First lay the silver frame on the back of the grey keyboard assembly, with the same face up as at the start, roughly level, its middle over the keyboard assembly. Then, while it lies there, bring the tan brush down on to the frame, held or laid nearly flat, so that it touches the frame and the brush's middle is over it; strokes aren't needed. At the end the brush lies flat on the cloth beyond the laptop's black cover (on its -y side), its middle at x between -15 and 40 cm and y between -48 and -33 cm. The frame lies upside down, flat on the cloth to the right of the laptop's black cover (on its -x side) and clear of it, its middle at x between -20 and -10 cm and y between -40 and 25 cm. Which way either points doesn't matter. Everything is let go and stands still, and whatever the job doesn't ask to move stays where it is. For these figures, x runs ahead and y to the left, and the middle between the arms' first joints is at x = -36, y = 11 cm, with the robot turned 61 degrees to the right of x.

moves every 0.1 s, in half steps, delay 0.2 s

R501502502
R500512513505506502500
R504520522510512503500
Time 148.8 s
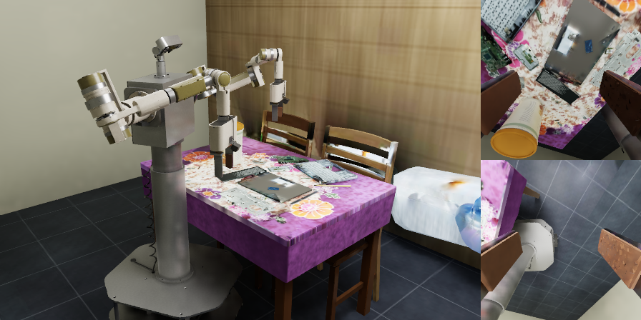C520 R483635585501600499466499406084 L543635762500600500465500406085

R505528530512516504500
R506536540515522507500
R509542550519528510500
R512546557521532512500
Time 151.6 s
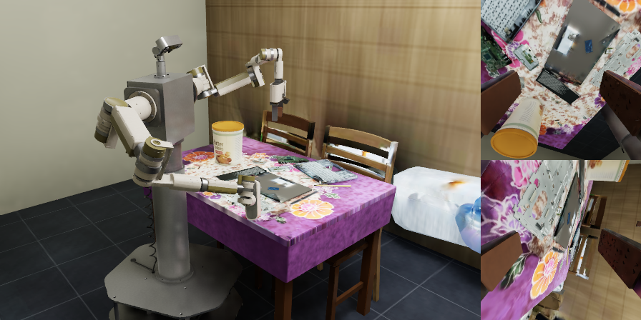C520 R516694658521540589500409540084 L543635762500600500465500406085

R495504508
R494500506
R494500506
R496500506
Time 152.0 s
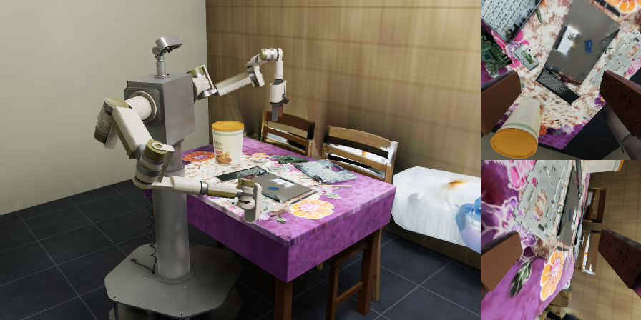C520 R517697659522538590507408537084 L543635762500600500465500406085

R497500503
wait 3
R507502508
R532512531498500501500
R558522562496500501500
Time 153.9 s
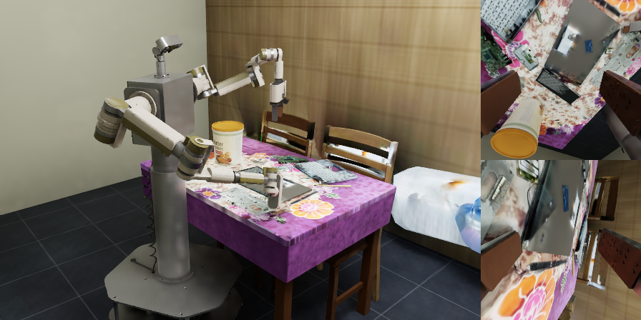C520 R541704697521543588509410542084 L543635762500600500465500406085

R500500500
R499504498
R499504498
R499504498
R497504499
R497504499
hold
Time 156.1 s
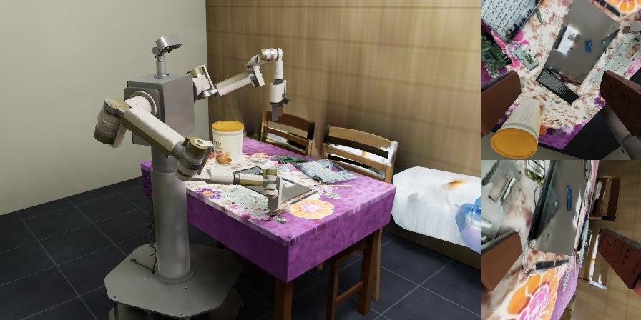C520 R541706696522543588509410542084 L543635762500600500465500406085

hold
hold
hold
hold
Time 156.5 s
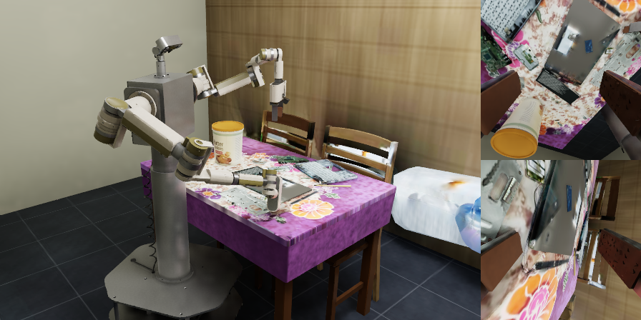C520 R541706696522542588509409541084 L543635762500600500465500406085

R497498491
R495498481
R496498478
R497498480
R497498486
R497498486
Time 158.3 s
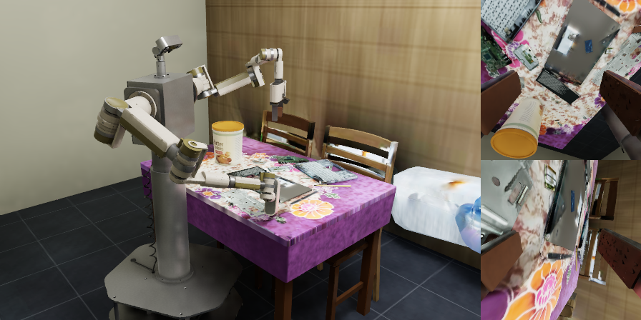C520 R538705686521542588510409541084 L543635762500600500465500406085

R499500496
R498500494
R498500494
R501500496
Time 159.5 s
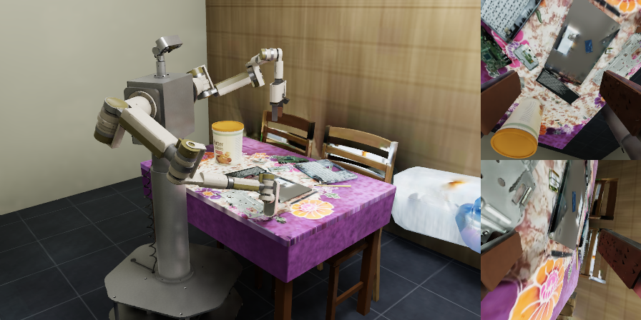C520 R537705684521542588510409541084 L543635762500600500465500406085

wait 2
R491500493
R482500485
R478500480
R478500480
R485500488
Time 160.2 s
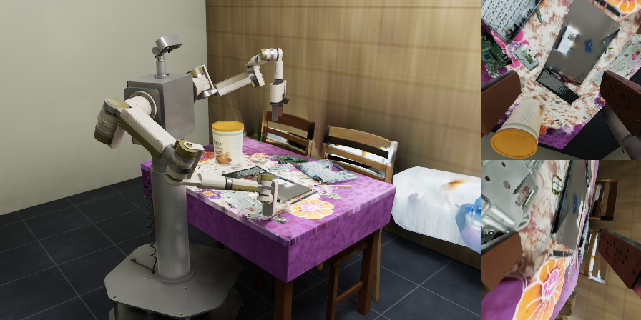C520 R534705681521542588509409541084 L543635762500600500465500406085

R485500488
R480500486
R477500483
R477500485
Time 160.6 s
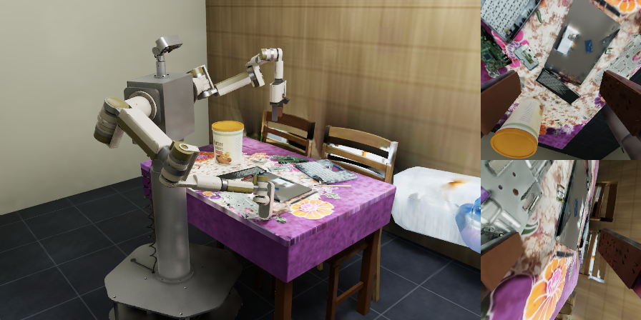C520 R530705678522542588509409542084 L543635762500600500465500406085

R486500490
R486500490
R483500489
R483502489
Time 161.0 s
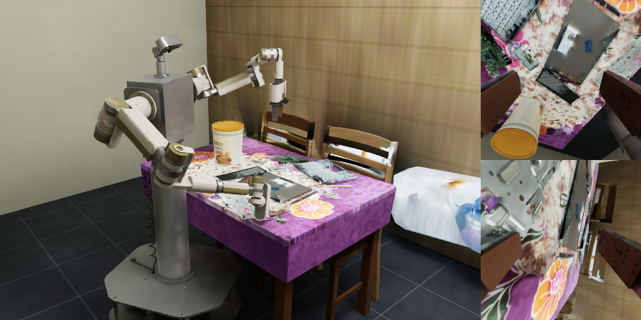C520 R526705675522542588509409542084 L543635762500600500465500406085

R484502491
R486500490
R487500492
R489500493
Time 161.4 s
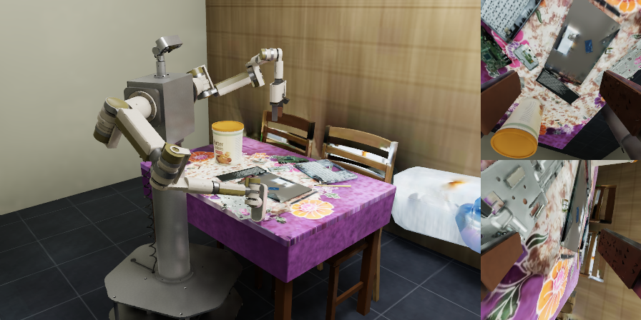C520 R523705673522542588509409541084 L543635762500600500465500406085

R492500495
R492502495
R490500495
R492500496
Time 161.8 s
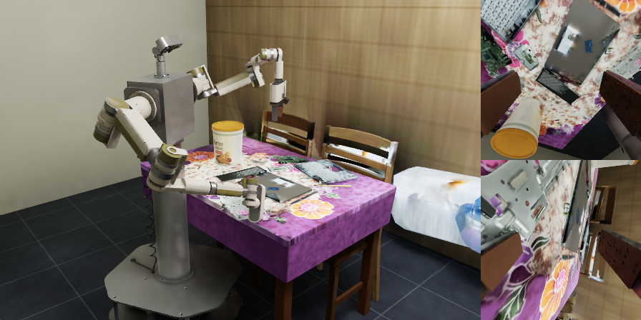C520 R521705672522542588509409541084 L543635762500600500465500406085

R492500496
R492500496
R494500496
R495500498
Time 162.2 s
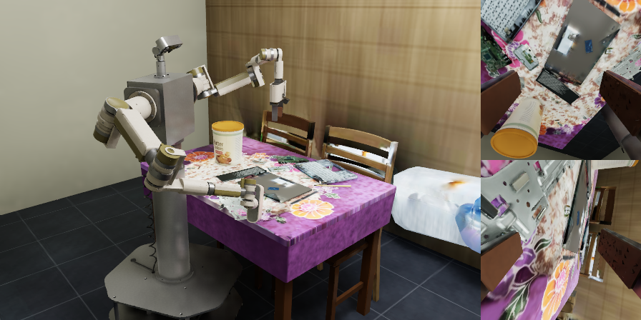C520 R519705671522542588509409541084 L543635762500600500465500406085

R495500498
R496500499
R496502499
R495500498
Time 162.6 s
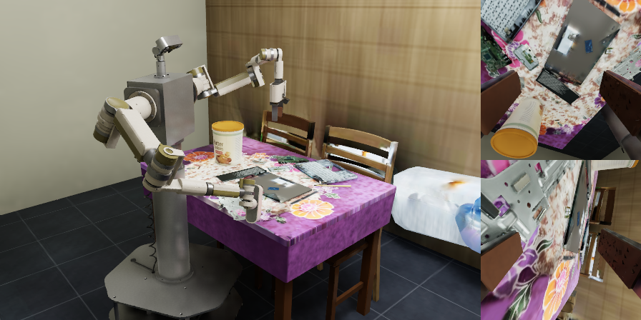C520 R518705670522542588509409542084 L543635762500600500465500406085

R495500498
R495500498
R496500499
R496500499
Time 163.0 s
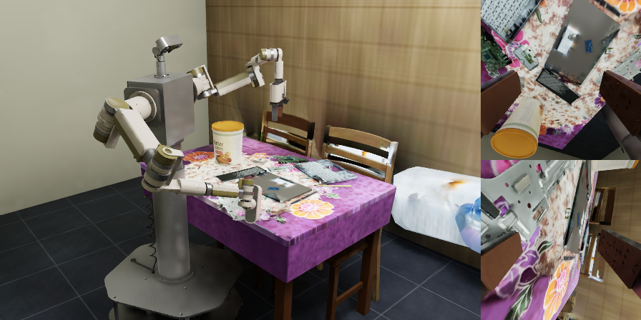C520 R517705670522542588509409541084 L543635762500600500465500406085

R495500498
R495500498
R497500497
R497500499
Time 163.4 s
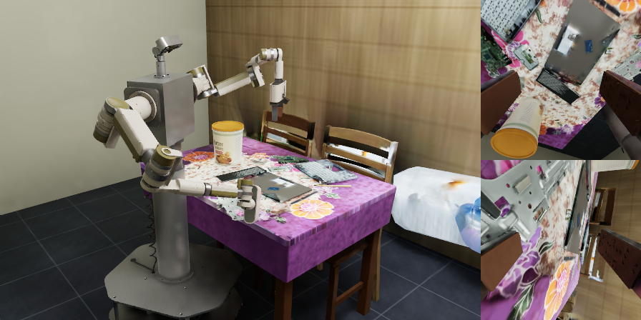C520 R516705669522542588509409541084 L543635762500600500465500406085

hold
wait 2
R490500495
R480500490
R479502488
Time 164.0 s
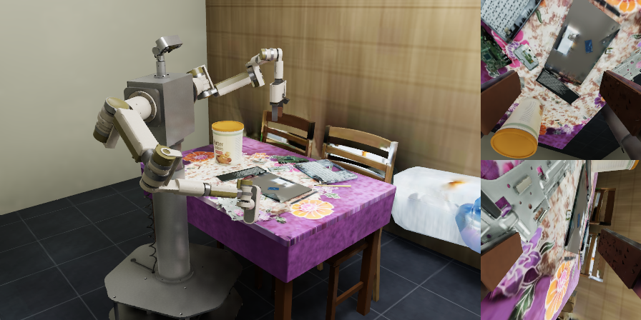C520 R516705669522542588509409541084 L543635762500600500465500406085

R481500490
R484500491
R489500493
R495488498
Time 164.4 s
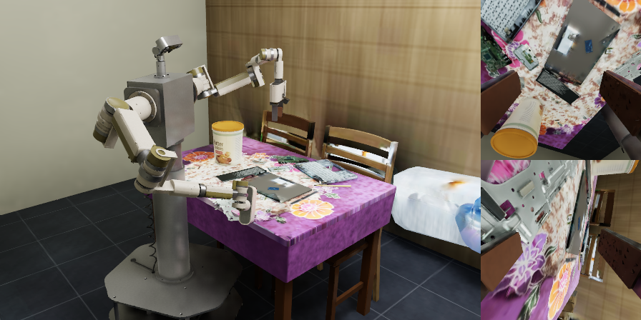C520 R511705667522542588509409541084 L543635762500600500465500406085

R500476500
R495478493
R488478490
R486478486
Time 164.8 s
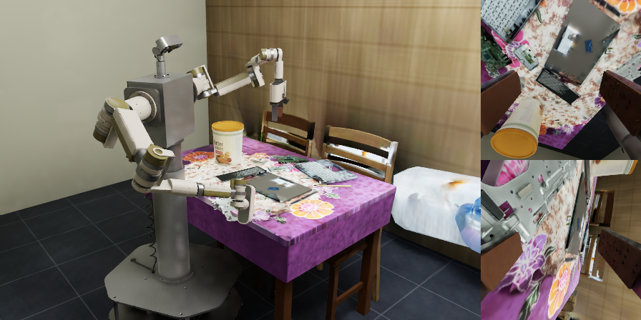C520 R510702665521543588509410542084 L543635762500600500465500406085

R489482487
R495492493
hold
hold
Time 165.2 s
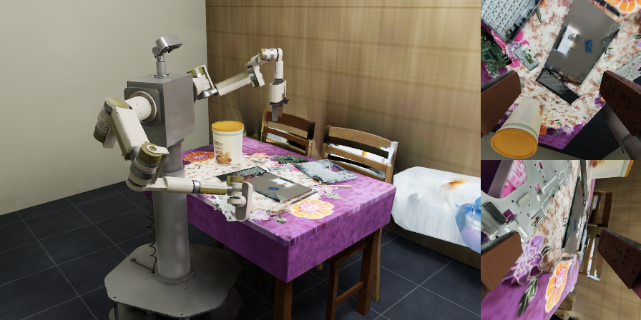C520 R508699663522543588509410542084 L543635762500600500465500406085

hold
R494502494
R474510475504498501500
R451518454509496501500
R436518440513498502500
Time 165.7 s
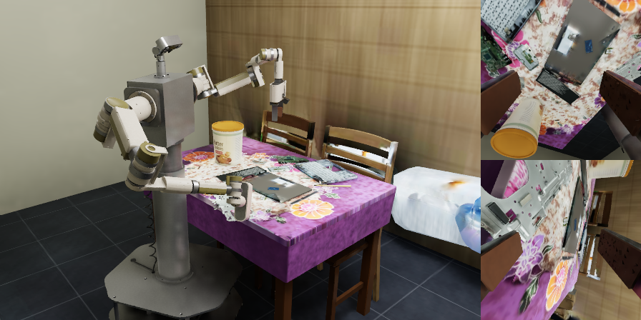C520 R505699661520541589508409541084 L543635762500600500465500406085

R433514431515502501500
R432508429516502496500
R440500432515504495500
R455496446511506496500
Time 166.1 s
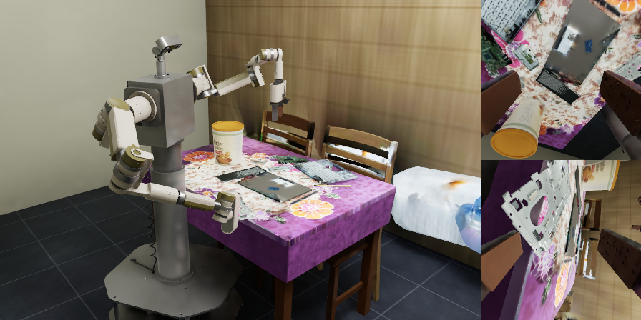C520 R490702648520531593506405530084 L543635762500600500465500406085

R473498467508504497500
R491500488
hold
hold
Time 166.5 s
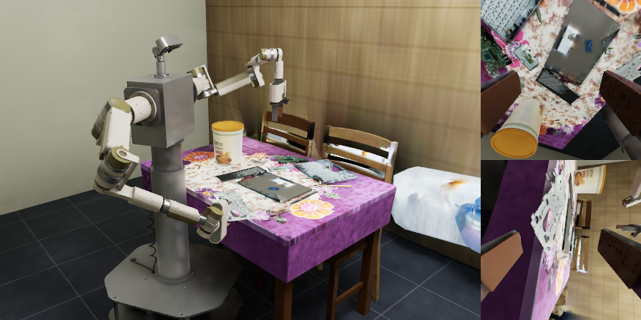C520 R484701640523525594505403525084 L543635762500600500465500406085

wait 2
R501506508502500499500
R507526525510498498500
R511546549520496497500
R514558569526498495500
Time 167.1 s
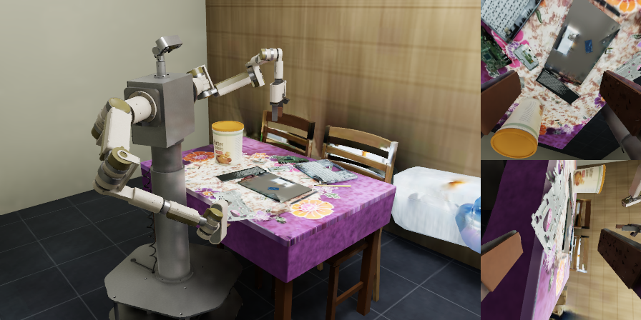C520 R485704642523522595504402521084 L543635762500600500465500406085

R514558576526502495500
R512550564520504497500
R504530545514502497500
R501512521506502498500
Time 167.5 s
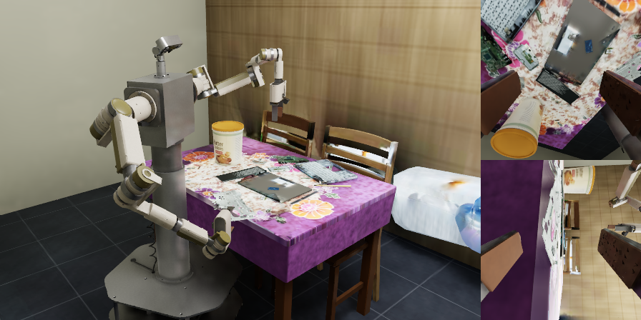C520 R488715655524504597500400504084 L543635762500600500465500406085

R500502506
hold
hold
hold
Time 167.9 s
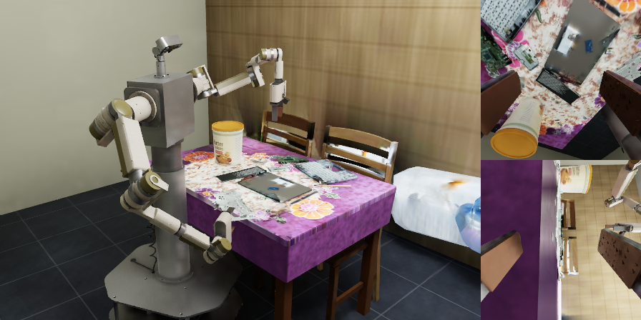C520 R488716658524501597499400501084 L543635762500600500465500406085

R500500500500500500460
R500500500500500500460
R500500500500500500460
R500500500500500500460
R500500500500500500469
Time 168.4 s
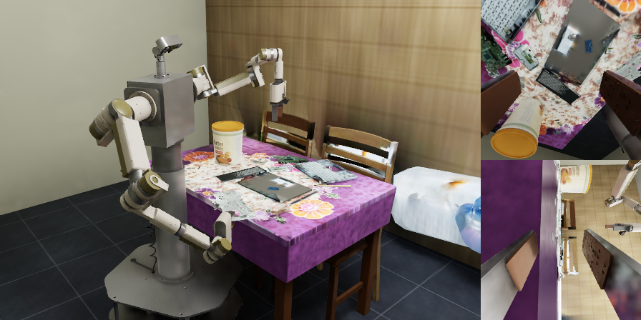C520 R488716658524501597499400501040 L543635762500600500465500406085

R500500500500500500486
hold
hold
hold
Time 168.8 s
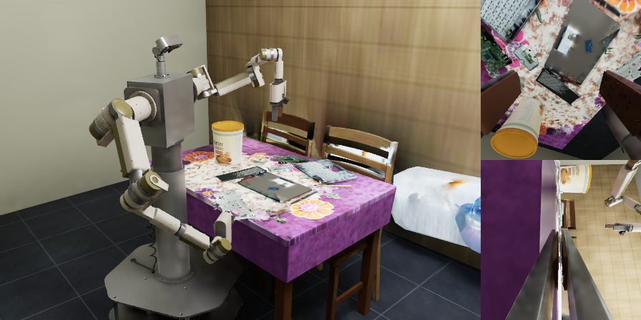C520 R488716658524500597499400501002 L543635762500600500465500406085

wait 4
L502502499
L509506501503502497500
L520512501506506494500
L530516500510508492500
L535520498513510489500
L541526496514514486500
L547528496518516485500
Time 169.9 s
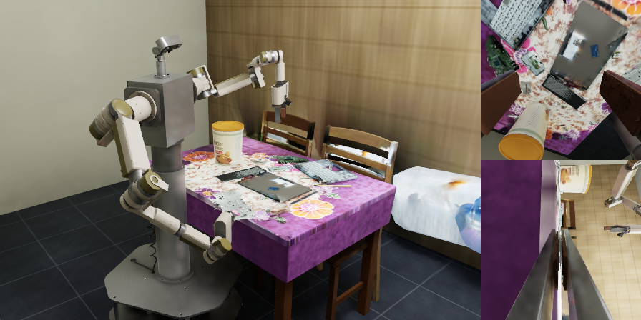C520 R488716658524500597499400501002 L548637762506600506461508408085

L554528491519516482500
L557528486521520482500
L555530482523522481500
L556528473524524479500
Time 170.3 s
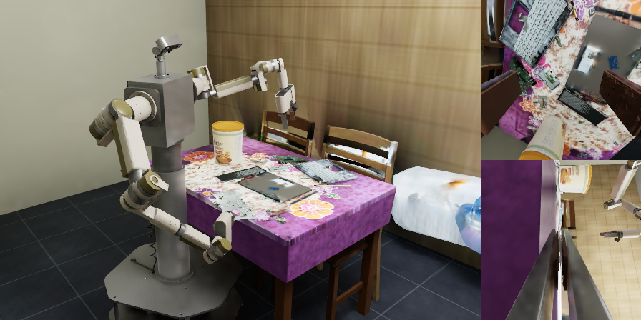C520 R488716658524500597499400501002 L561644761522596519451528417085

L556526467524526479500
L548526457524526479500
L546522450525528476500
L536520440523530477500
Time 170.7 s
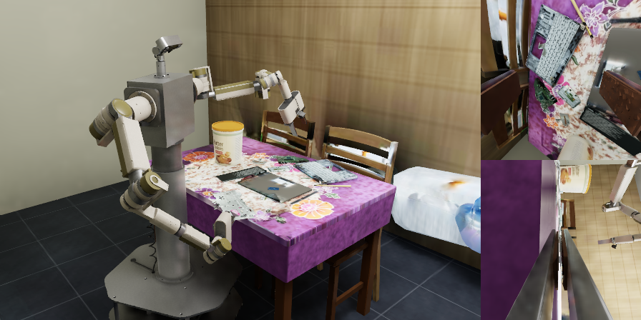C520 R488716658524500597499400501002 L573649755543585530444551435085

L529516434523528477500
L519516427523528477500
L509514420519530476500
L500508417517528477500
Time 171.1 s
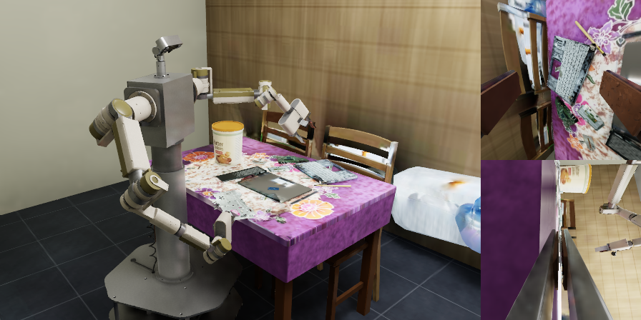C520 R488716658524500597499400501002 L581652741565569533444572459085

L487506416518524479500
L475502413515524477500
L468500416513524478500
L461498421512522479500
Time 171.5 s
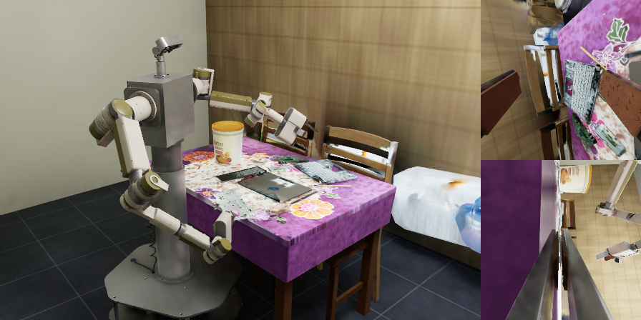C520 R488716658524500597499400501002 L579652723582551527453586480085

L454494425510518480500
L450492431508516482500
L447488436505514483500
L446486445503512484500
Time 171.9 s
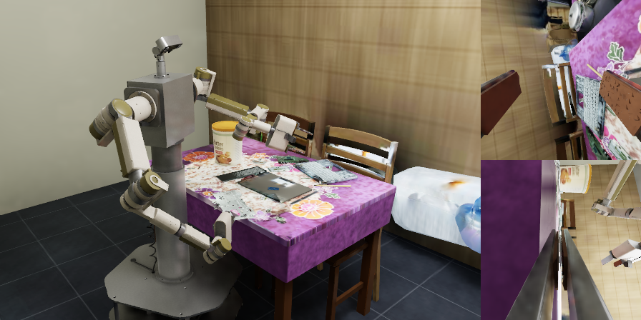C520 R488716658524500597499400501002 L570649707592535518466594494085

L446484451503512484500
L450488461502508487500
L454488468500506489500
L461488474501506491500
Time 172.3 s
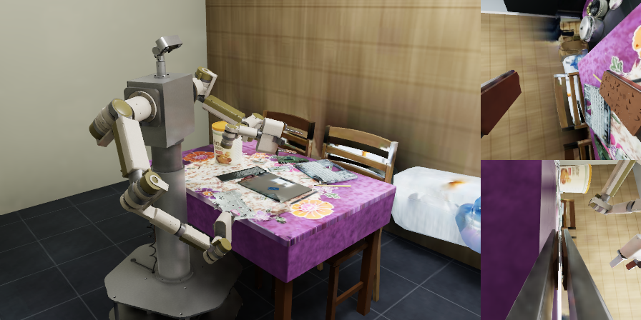C520 R488716658524500597499400501002 L559646697597523511477597498085

L470490481502504493500
L478494487
L487496492499502498500
L495498498
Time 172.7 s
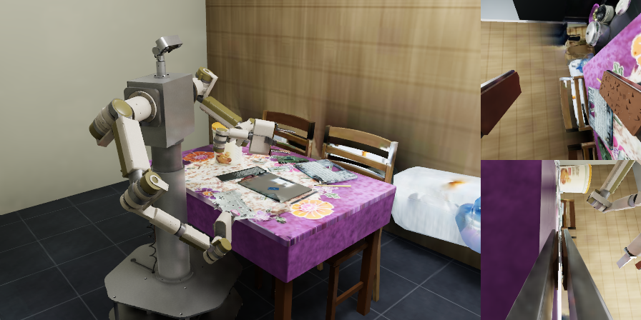C520 R488716658524500597499400501002 L553644693598518508482598499085

hold
hold
hold
hold
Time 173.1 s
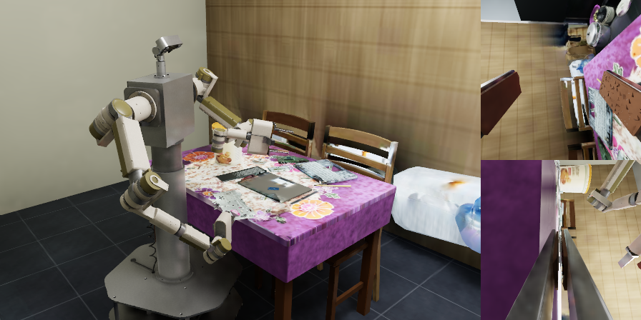C520 R488716658524500597499400501002 L552643693598518508483598499085

R526492495
R597466480496508501499
R679428461494516502499
R736378447496520501499
R762328444497524499499
R747292449501524497499
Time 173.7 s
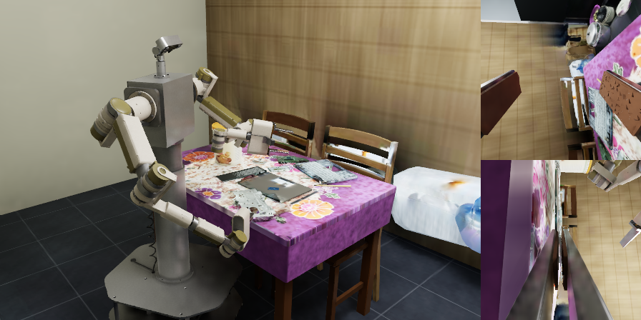C520 R522703650535505594502400504003 L552643693598517508483598499085

R712284456502522495499
R657308469504516494499
R588374483505510496499
R531448497
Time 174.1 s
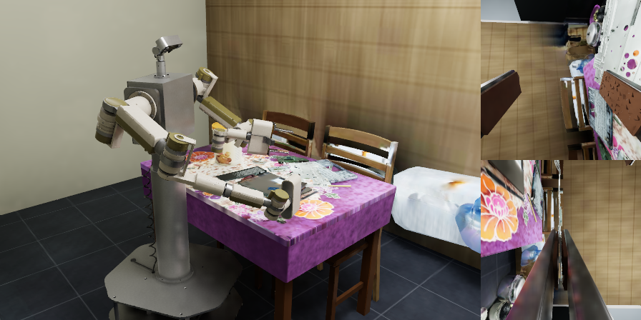C520 R564665640549502587500400503002 L552643693598517508483598499085

R504490501
hold
hold
hold
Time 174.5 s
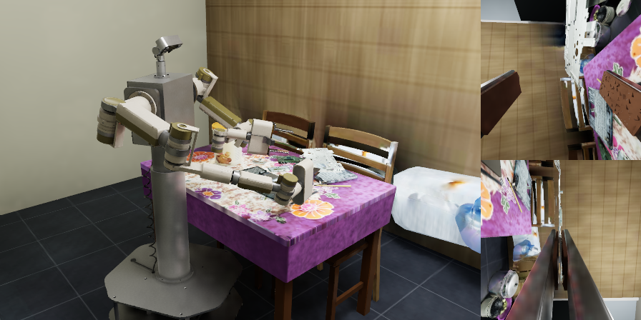C520 R571653639551500586499400501003 L552643693598517508483598499085

L527512499500498494500
L584538504499496479500
L618562515502496471500
L593556522506498476500
